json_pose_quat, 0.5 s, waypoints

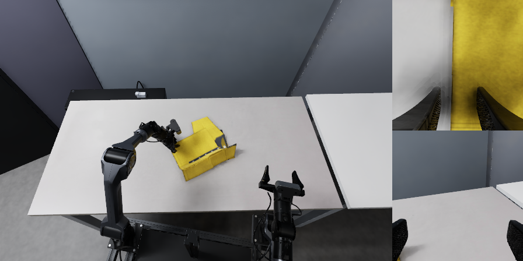R 177 -334 210, 98 -20 -8, -21 -97 -8, 100. L 432 95 16, 19 -45 -87, -90 -43 3, 35. Camera -136 -2 1013, 54 -1 -84, -3 -100 -1
{"right": {"position": [0.177, -0.334, 0.210], "rotation": [0.041, 0.728, -0.106, 0.676], "gripper": 0.100}, "left": {"position": [0.432, 0.095, 0.016], "rotation": [0.146, 0.822, -0.512, 0.205], "gripper": 0.035}}

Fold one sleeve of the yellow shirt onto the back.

{"left": {"position": [0.432, 0.092, 0.016], "rotation": [0.150, 0.819, -0.513, 0.210], "gripper": 0.034}}
